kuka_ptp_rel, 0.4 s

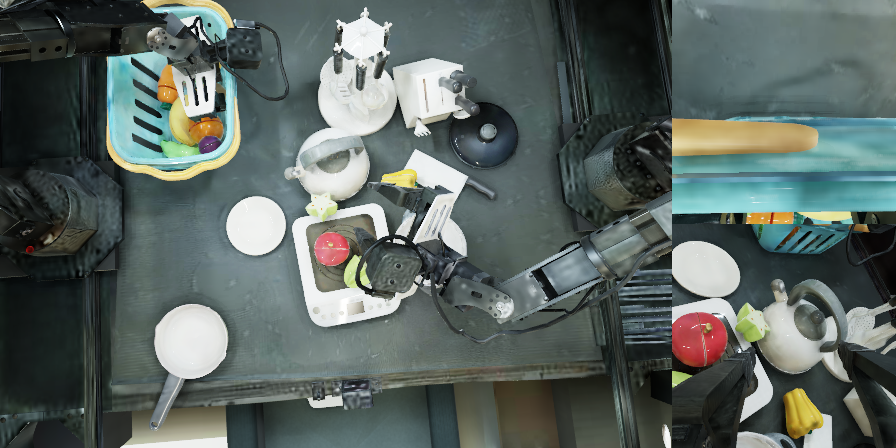R joints 30 9 27 -74 61 83, -45 -31 145, 60 63 -49, 79 -35 51, 63. L joints 37 4 37 -6 39 36, 193 195 30, 3 -18 -98, -100 -9 -2, 43. Camera -133 20 733, 12 -1 -99, -8 -100 0

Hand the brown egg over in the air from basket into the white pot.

L: PTP_REL {A1 0.00, A2 0.06, A3 -0.44, A4 -0.05, A5 0.19, A6 0.26}
L: GRIP(43.6)
